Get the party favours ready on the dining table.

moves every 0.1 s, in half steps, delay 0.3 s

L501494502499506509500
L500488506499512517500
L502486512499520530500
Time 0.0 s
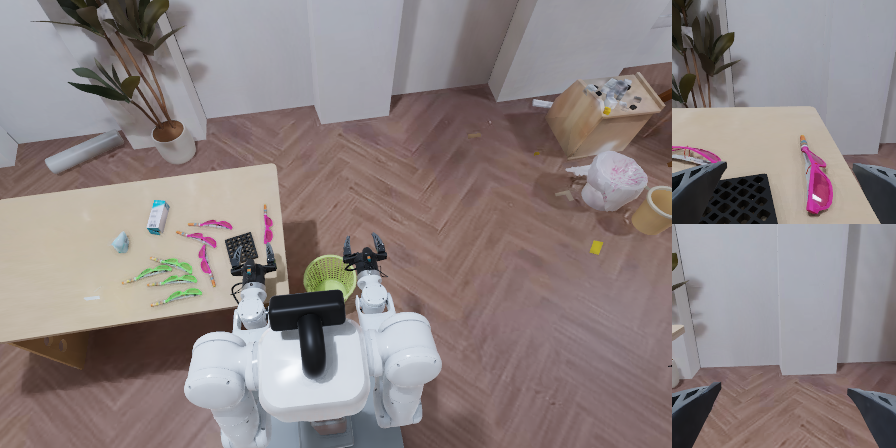C559 R518811425487514598599504512085e536785285 L426806414490515598599501510085e437783272

L503488516500524538500
L500492519499528542495
L502496520497530543495
L499496523496530545492
L502498527496530545494
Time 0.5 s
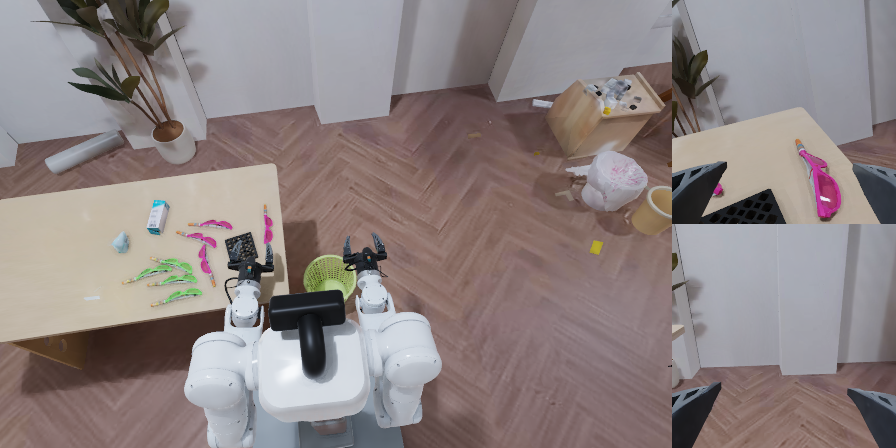C559 R518811425487514598599504512085e536785285 L426804416503515599596528493083e427783274

L501500529498530545492
L502502531498530545494
L500504534498530547492
L501502535498530547494
L500504538496528545492
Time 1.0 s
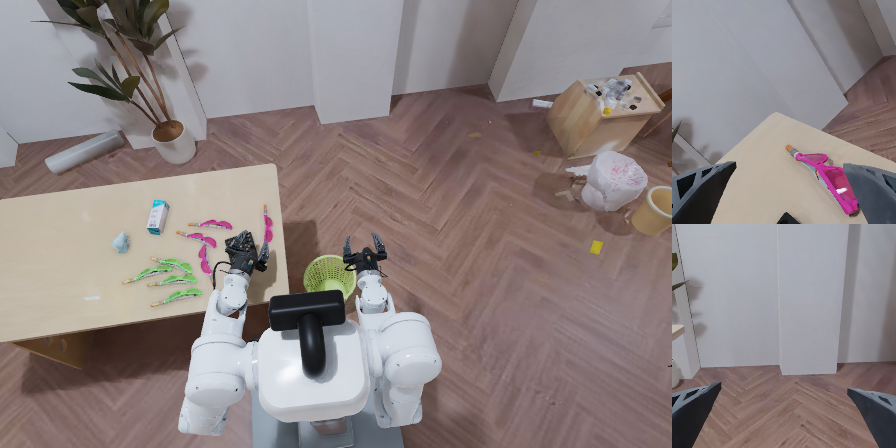C559 R518811425487514598599504512085e536785285 L427805422522525594571562467071e409780283

L500504538496528545495
L500502540498530545492
L500504540498530545494
L499504542498528547492
L501504542498528547494
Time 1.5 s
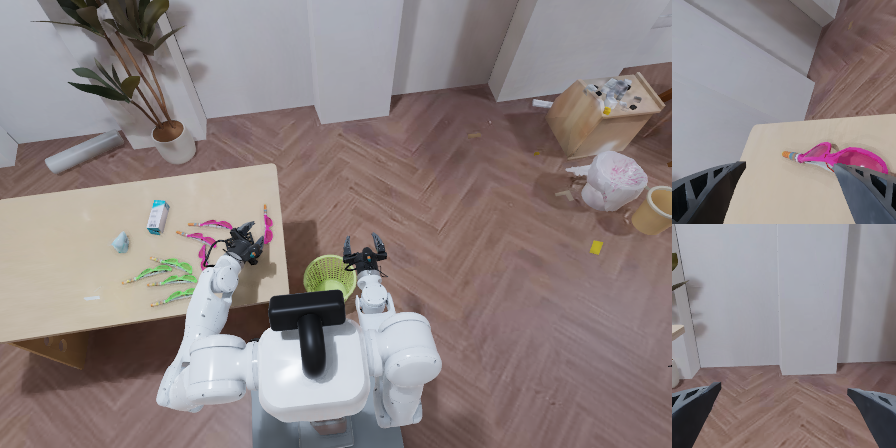C559 R518811425487514598599504512085e536785285 L427807431533540586528582451059e397774297

L501502542496528545492
L501502542496528545494
L501502542498528547492
L501504542498526547494
L503504541496526545492
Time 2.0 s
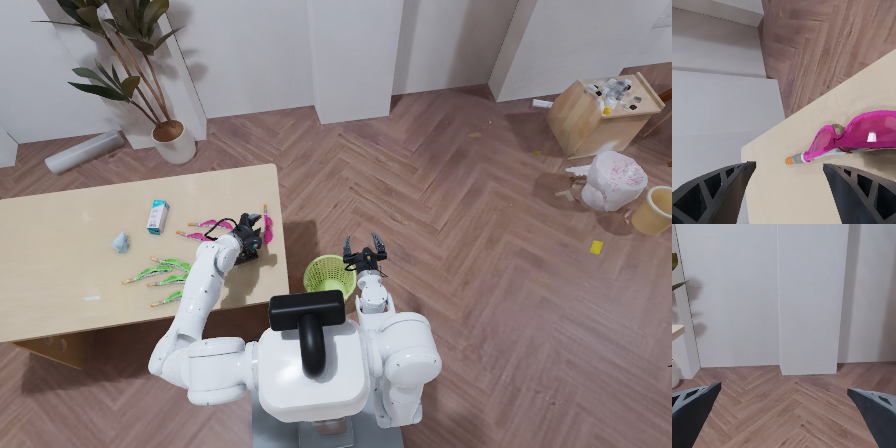C559 R518811425487514598599504512085e536785285 L427810442533559574473581448046e393767316

L502502539496528545495
L501502537498528545492
L503504535498528545494
L502506533496526547492
L502504531496526547494
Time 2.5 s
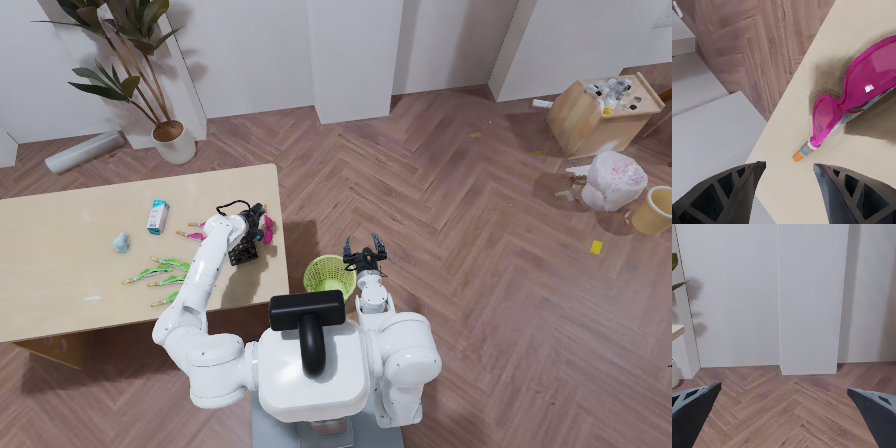C559 R518811425487514598599504512085e536785285 L427812450524572565434561456035e395761330

L502504527496528545500
L500506525498528547500
L501506523497524543500
L504508518496522541500
L501508516499518530500
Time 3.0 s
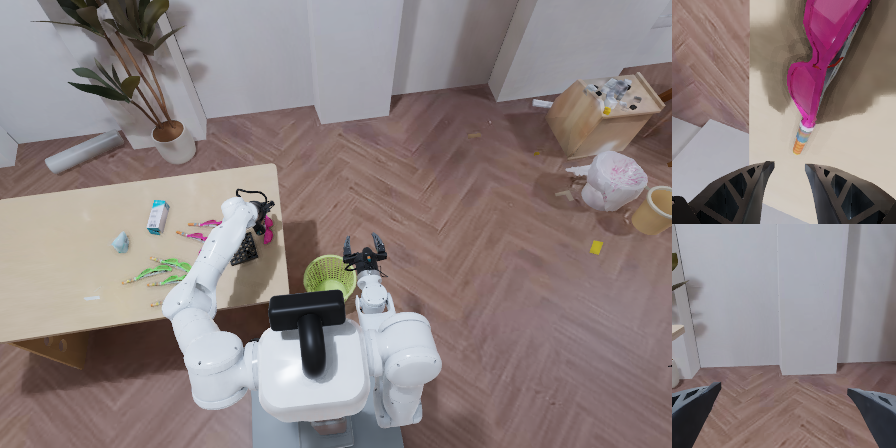C559 R518811425487514598599504512085e536785285 L427815457504581558405520477027e402754343

L502514512498514521500
L496508508499506511500
hold
hold
hold
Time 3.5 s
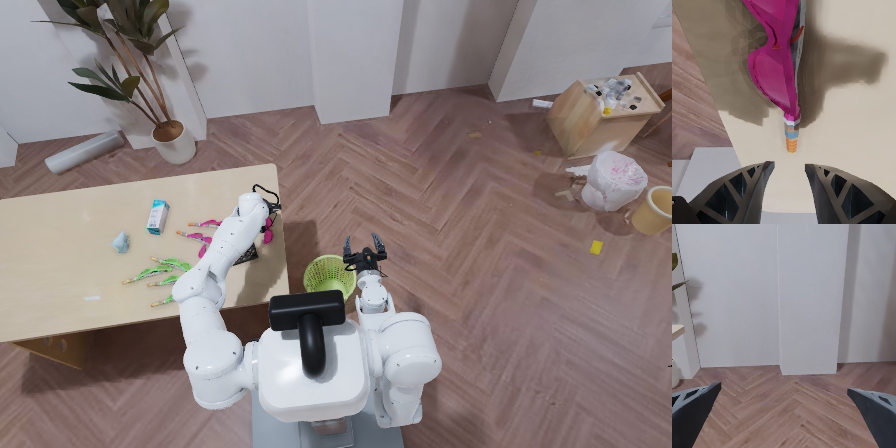C559 R518811425487514598599504512085e536785285 L428818460494582557401500489027e407750349

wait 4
L499520503
L495538504
L496542501
L498540501
L501534502
L500528500
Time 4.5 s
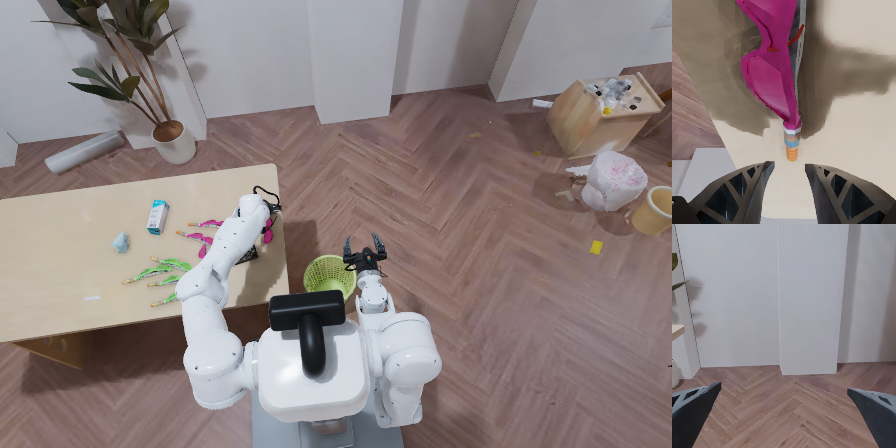C559 R518811425487514598599504512085e536785285 L427822461494582557401501489027e409751350

L500520500
L502514499
L502508499498500501489
L502504499500500500489
L503500501500500500478
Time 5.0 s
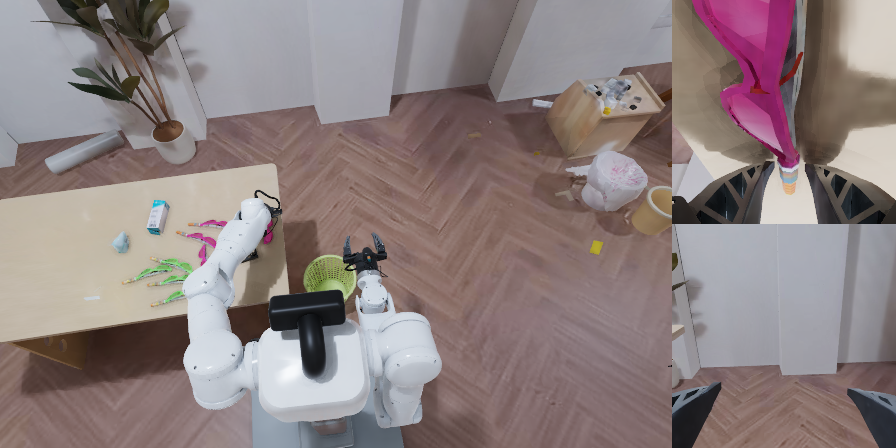C559 R518811425487514598599504512085e536785285 L427829461494582557401500489024e413751351

L502500499500500500483
L502502499500500500491
L502502499500500500491
L501502497500500500491
L500490494498496494491
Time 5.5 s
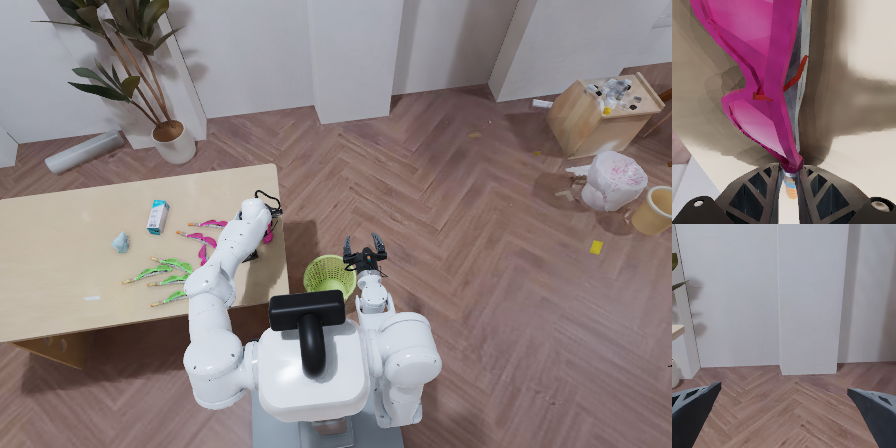C559 R518811425487514598599504512085e536785285 L427828462494582557401500489009e413751351

L496478489496492489491
L490472482497484476491
L489476472495478466491
L481478462494474460491
L479478454492472456491
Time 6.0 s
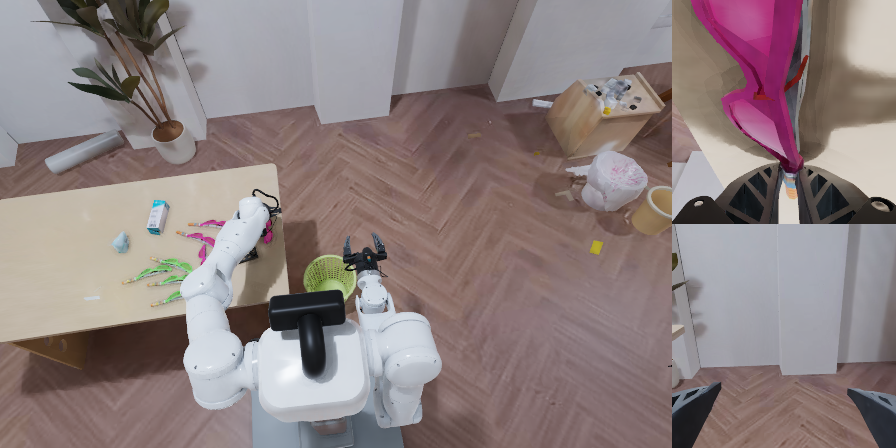C559 R518811425487514598599504512085e536785285 L426825458500584554403513480009e408753347

L475480447490470455491
L472482444490470455491
L469482443490470457491
L466482439490468457491
L466484439490468457491
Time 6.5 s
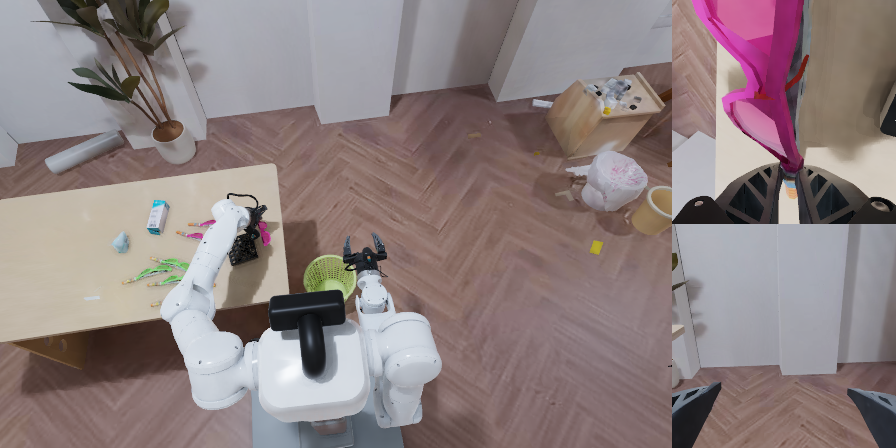C559 R518811425487514598599504512085e536785285 L421820447519585550421543456009e397756337

L464486440489468459491
L465486444489468459491
L466486448489468459491
L466488454487468458491
L469488462487468458491
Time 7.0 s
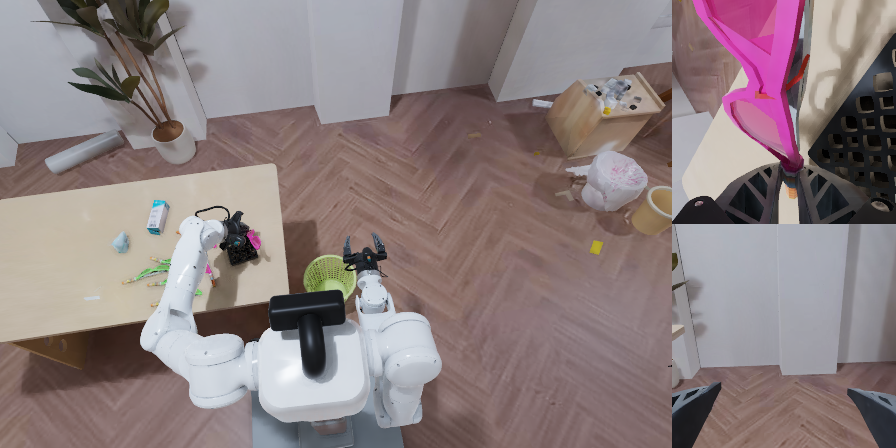C559 R518811425487514598599504512085e536785285 L413815432537578550459562433009e387759321

L469488470485466461491
L471488474485466461491
L477488482485468461491
L479492486485466461491
L482494491485466459491
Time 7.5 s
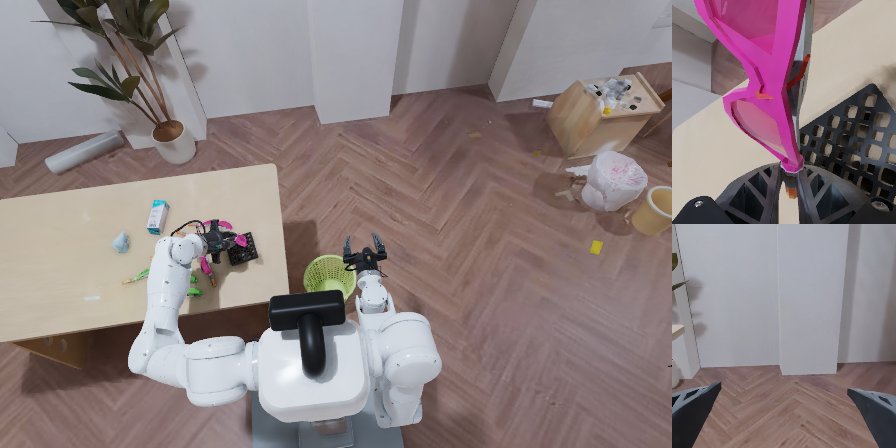C559 R518811425487514598599504512085e536785285 L407811423550567554507560420009e383760310

L486498494483466459491
L489500499484468463491
L494500502485472467491
L501506504488478475491
L504508505492484482491
